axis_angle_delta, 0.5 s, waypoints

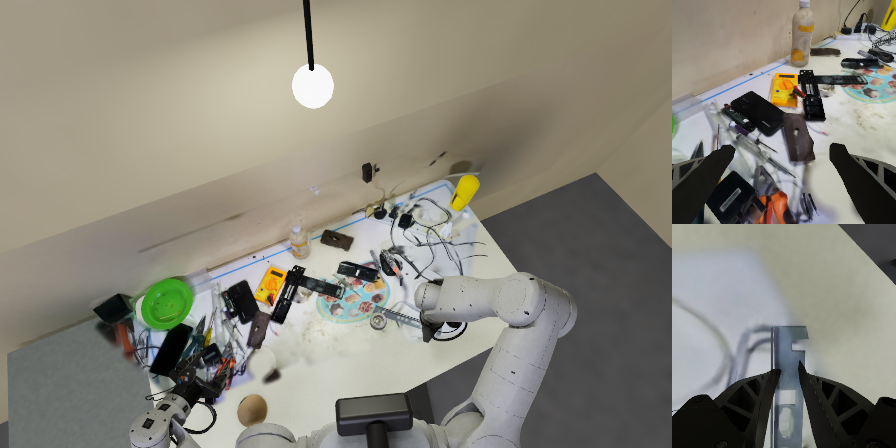R 318 -266 48, -6 -14 -99, -90 44 -1, 21. L 259 392 166, 75 -34 -57, -40 -92 2, 82. Camera 57 53 1264, 48 -3 -88, -8 -100 -1

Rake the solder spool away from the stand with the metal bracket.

right position: -1.5 1.3 0.1; rotation: 0.00 0.00 1.00 8.4; gripper: 0.0
